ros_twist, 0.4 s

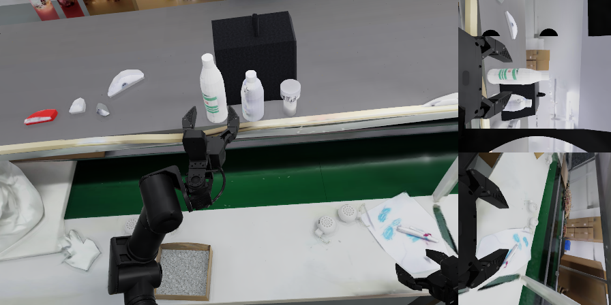R 370 -455 124, 75 30 -59, 35 -93 -2, 108. L 643 113 601, 99 -7 -7, -7 -100 0, 86. Camera 2 22 1335, 56 6 -83, -3 -100 -9

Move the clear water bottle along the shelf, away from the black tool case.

right_twist: {linear: {x: 0.000, y: 0.000, z: 0.000}, angular: {x: 0.00, y: 0.00, z: 0.00}}
right_gripper: {position: 0.108}
left_twist: {linear: {x: 0.089, y: -0.006, z: -0.003}, angular: {x: 0.00, y: 0.00, z: 0.00}}
left_gripper: {position: 0.086}
